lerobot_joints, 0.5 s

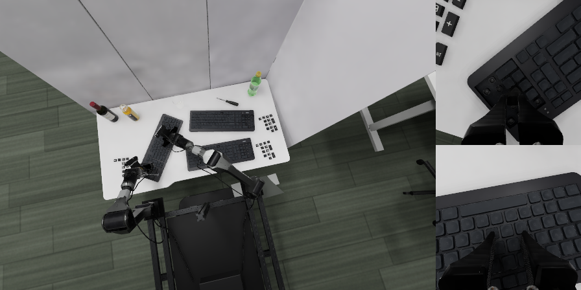R joints 49 150 -121 -5 32 5, 427 166 25, 42 45 -79, 74 -67 1, 30. L joints -3 79 -30 5 34 -29, 221 310 63, 15 4 -99, 41 -91 3, 13. Camera 49 -102 1230, 20 -4 -98, -19 -98 0
{"right_j1.pos": 49.0, "right_j2.pos": 149.8, "right_j3.pos": -121.5, "right_j4.pos": -4.5, "right_j5.pos": 32.1, "right_j6.pos": 4.5, "right_grip.pos": 31, "left_j1.pos": -3.3, "left_j2.pos": 78.9, "left_j3.pos": -29.6, "left_j4.pos": 4.8, "left_j5.pos": 33.9, "left_j6.pos": -28.7, "left_grip.pos": 14}

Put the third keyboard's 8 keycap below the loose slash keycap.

{"right_j1.pos": 49.3, "right_j2.pos": 150.8, "right_j3.pos": -121.3, "right_j4.pos": -3.7, "right_j5.pos": 32.2, "right_j6.pos": 3.8, "right_grip.pos": 32, "left_j1.pos": 11.5, "left_j2.pos": 89.2, "left_j3.pos": -41.4, "left_j4.pos": 2.2, "left_j5.pos": 39.8, "left_j6.pos": -36.1, "left_grip.pos": 8}
